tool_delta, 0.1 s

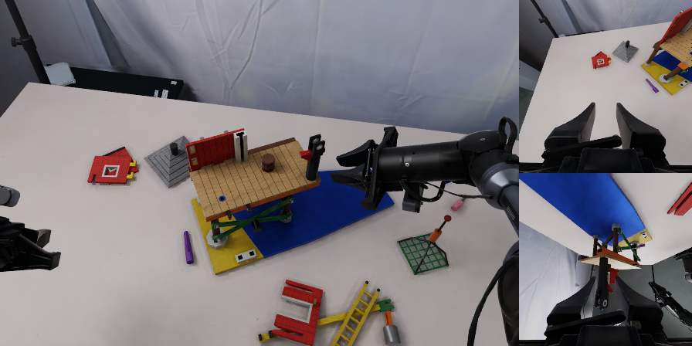R 145 548 430, -76 55 35, -39 5 -92, 30. L -344 529 293, 5 75 66, 97 12 -21, 35. Camera 734, 0 79 61, 100 0 0

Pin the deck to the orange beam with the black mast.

R497503493500504494478 L501503502499499506501
